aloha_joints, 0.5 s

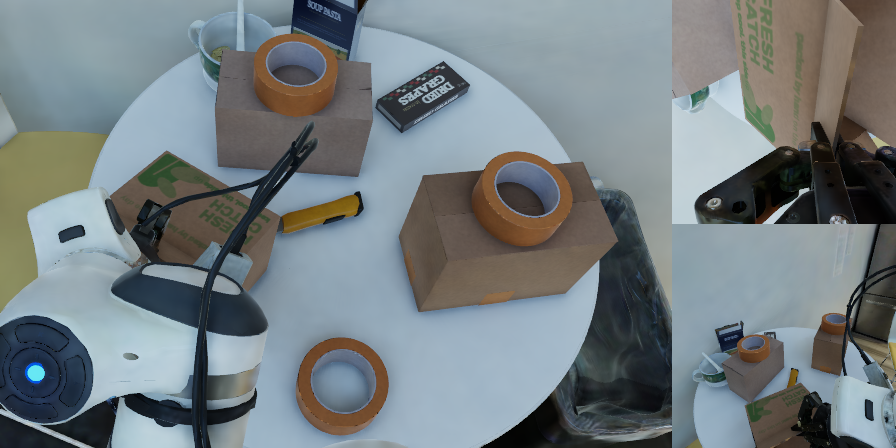R joints 6 -9 27 -137 -54 154 14, 518 287 159, 67 -6 -74, -65 44 -62, 4. Camera 152 183 824, 50 -14 -85, -7 -99 12
[0.102, -0.154, 0.469, -2.388, -0.936, 2.692, 0.242, 0.04]

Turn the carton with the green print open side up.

[0.315, -0.348, 0.200, -2.447, -0.292, 2.606, -0.368, 0.00]
